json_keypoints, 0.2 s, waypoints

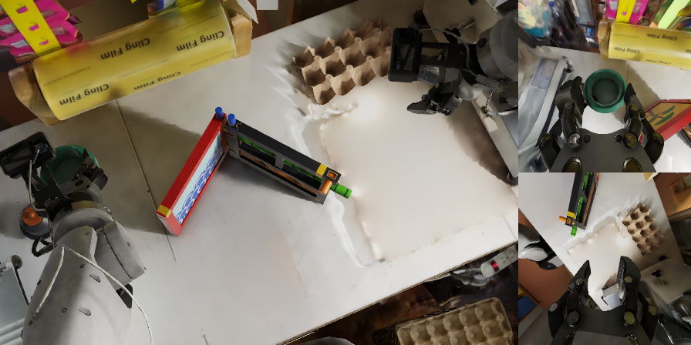R 454 -360 285, 26 39 -88, 85 -53 1, 49. L 569 177 225, 81 13 -57, 16 -99 0, 69. Camera 200 2 1063, 28 -12 -95, -39 -92 0
{"right": {"points": [422.5, -407.0, 390.6, 424.5, -341.8, 284.1, 482.9, -378.6, 285.0]}, "left": {"points": [471.9, 161.5, 293.1, 576.2, 133.0, 224.7, 562.2, 220.7, 224.4]}}

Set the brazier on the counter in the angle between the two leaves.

{"right": {"points": [420.3, -411.8, 391.1, 422.4, -345.9, 284.8, 481.4, -383.5, 285.8]}, "left": {"points": [470.2, 158.7, 300.4, 574.2, 137.6, 233.4, 562.8, 210.2, 233.2]}}
